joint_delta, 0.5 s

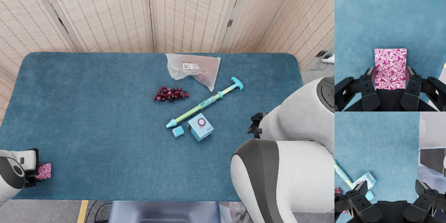R joints -1 -41 1 -153 -1 114 46, 339 -256 311, 4 -3 -100, -100 2 -4, 85. L joints 26 10 12 -157 -9 167 77, 298 500 20, 0 0 -100, -97 -26 0, 52. Camera 207 -26 864, 39 1 -92, 2 -100 -1

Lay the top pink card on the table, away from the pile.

L492468515497521470487460
